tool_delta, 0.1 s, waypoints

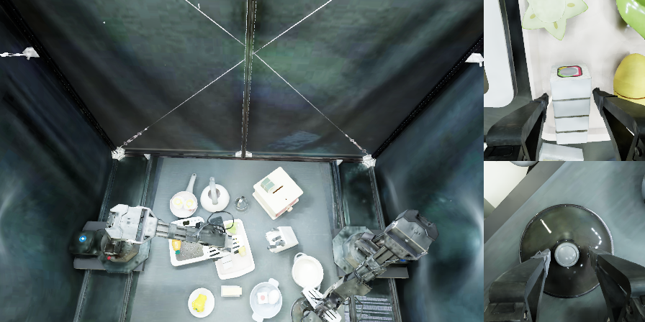R 265 1212 -36, -35 87 -34, -70 0 71, 39. L -48 1212 180, 0 100 0, 94 0 33, 49. Camera 1241, 2 90 44, 100 -2 0

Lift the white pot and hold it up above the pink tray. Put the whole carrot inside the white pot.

R517498473500501500501 L499502472500500500501
